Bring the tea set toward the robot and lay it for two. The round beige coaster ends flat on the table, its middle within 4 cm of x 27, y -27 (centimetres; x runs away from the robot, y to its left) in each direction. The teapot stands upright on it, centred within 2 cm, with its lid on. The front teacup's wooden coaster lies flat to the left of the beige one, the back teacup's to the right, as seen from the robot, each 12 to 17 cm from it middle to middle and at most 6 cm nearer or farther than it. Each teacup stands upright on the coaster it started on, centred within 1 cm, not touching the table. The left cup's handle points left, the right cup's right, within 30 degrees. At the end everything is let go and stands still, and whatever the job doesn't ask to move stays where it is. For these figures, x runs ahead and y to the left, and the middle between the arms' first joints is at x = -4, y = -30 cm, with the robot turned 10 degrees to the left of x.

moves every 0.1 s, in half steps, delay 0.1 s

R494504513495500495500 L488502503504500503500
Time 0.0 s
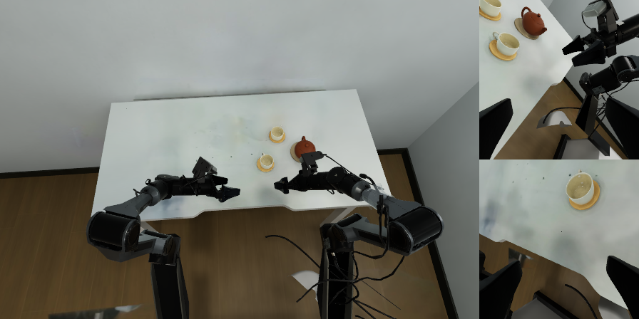C563 R540733348443578527580545539100 L493719339589543518544435438100

R489508526491498491500 L477506507509502509500
R473514560483500478500 L447512513519504520500
R460520586478502467500 L423514516528508531500
R449528609482514454500 L394516523538512544500
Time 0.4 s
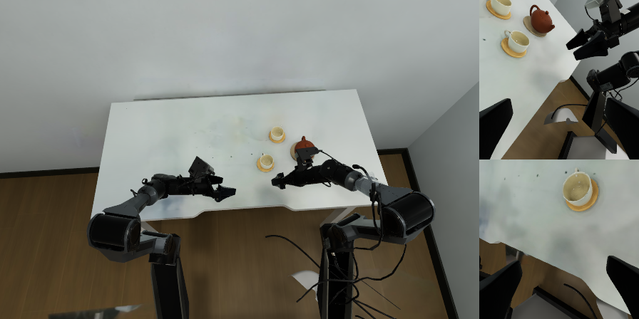C563 R538735354449584521584542536100 L486722340585549520549441436100

R466522579489512463500 L425508513528512533500
R465530587495518456500 L413512517529512539500
R463536591504522455500 L400518521530512547500
R456542602516530454500 L375524530534512560500
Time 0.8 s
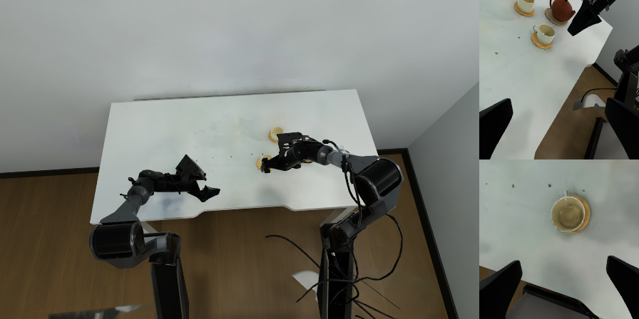C563 R530740368472594517593523527100 L471725344574563525557463427100

R472536580520526465500 L380530527530512559500
R481526559519520477500 L390532526525508555500
R494510533513510488500 L420524522519506542500
R498500516507504495500 L442518519514504531500
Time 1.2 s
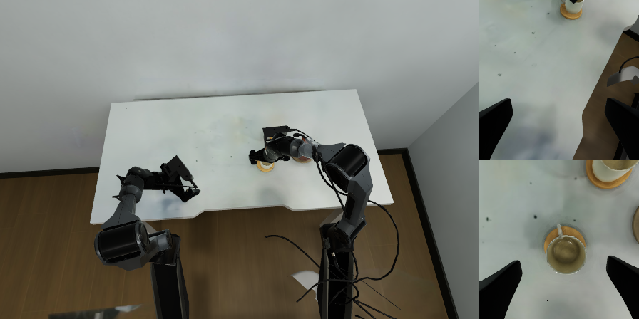C563 R525747380493596527599503515100 L453730348554578531559490420100

R499494508 L468506514510502517500
R497494506 L483500510507500509500
R499494504 L493498509504500503500
R499494504 L495496507
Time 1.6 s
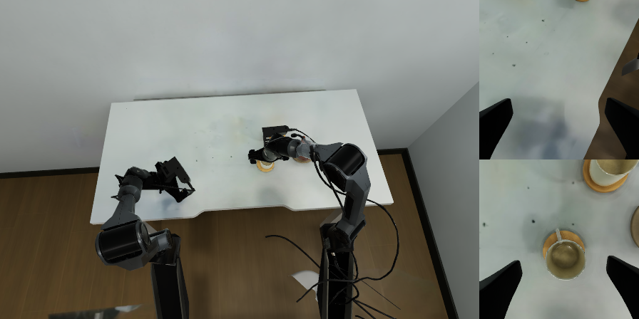C563 R525748381494596529599502514100 L448732349547582533559499419100

R499496504 L497496506
R499496504 L497496506
L497496506
L499498504
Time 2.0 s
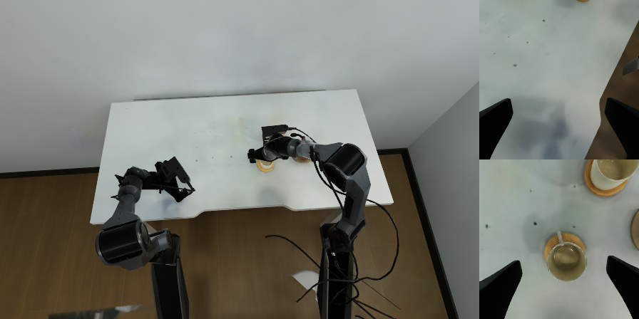C563 R525747382494595530599502515100 L447732349547582534559500419100

hold
hold
hold
hold
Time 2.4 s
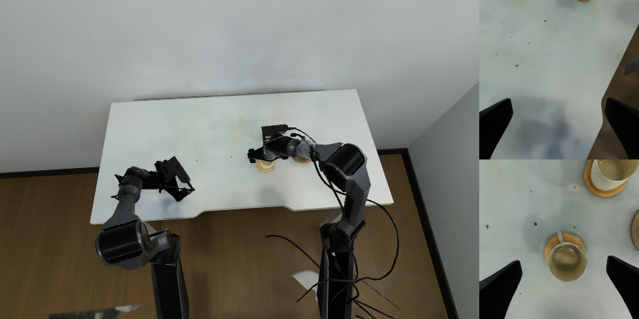C563 R525747382494595530599502515100 L447732350546582534559501419100

R500506500
R500512500
R500516502
R502520500
R502518500
R500518502
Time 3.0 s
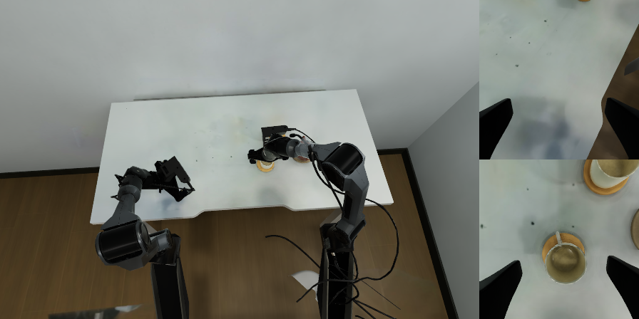C563 R525749382495596529599501514100 L447732350546582534559501419100

R500520502
R502520500
R504520500
R504522501
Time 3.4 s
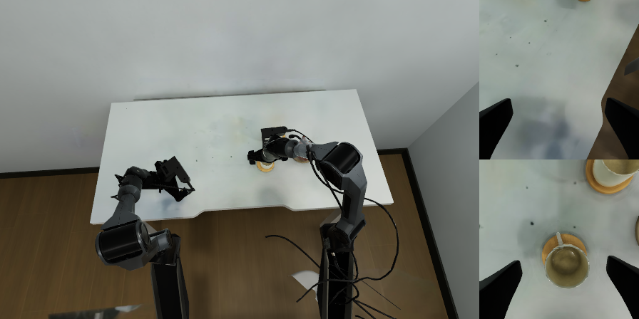C563 R525751382495595529599501515100 L447732350546582534559501419100

R502520502
R502520502
R502520502
R504518501498500500500
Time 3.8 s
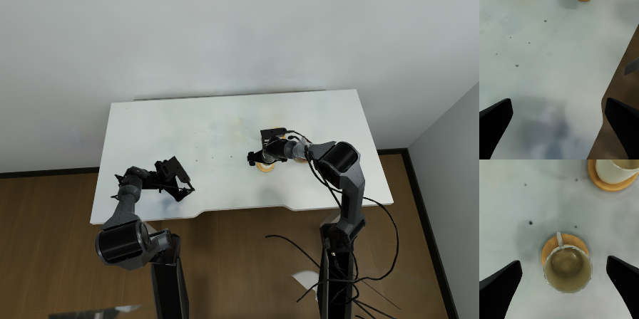C563 R525754382495595529599501515100 L447732350546582534559501419100

R504520501
R504520501
R502518504
R502518504
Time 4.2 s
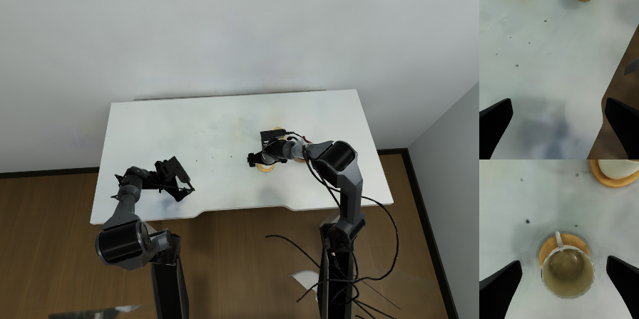C563 R525756382496596528599500515100 L447732350546582534559501419100

R502520504
R504518501
R504520501
R504520501
